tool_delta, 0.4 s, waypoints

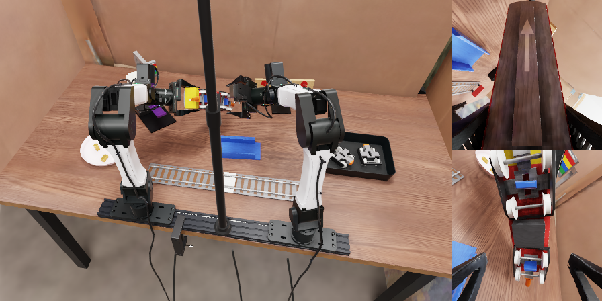R 18 721 866, -85 40 34, -1 -66 75, 89. L -102 714 859, 92 28 27, 2 -73 68, 69. Camera 919, 0 75 66, 100 0 0

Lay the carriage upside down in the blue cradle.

R504497521501505501501 L499496507499501490459
